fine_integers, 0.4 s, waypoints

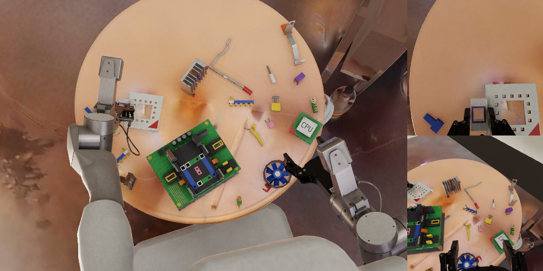R 259 -233 234, 80 12 -59, 16 -99 1, 70. L 527 115 44, 45 -22 -87, -43 -90 0, 26. Camera 113 32 1304, 22 -7 -97, -30 -95 0
25940,-23304,23364,-27352,-2204,-13872,7020,52748,11504,4404,28565,-6487,7605,2643

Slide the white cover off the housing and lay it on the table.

25940,-23304,23364,-27352,-2204,-13872,7020,52900,11293,3911,28524,-6522,7766,1262
